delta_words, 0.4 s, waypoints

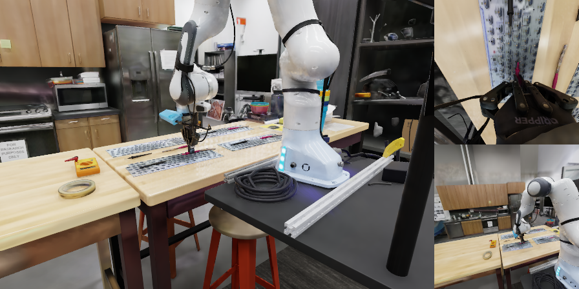R -109 331 1014, 3 100 5, -52 -3 85, 10. Camera 358, 0 29 96, 100 1 0

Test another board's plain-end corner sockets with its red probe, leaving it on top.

R right 8 down 3 near 8 tipnear 1 ccw 2 tipright 1 close 10
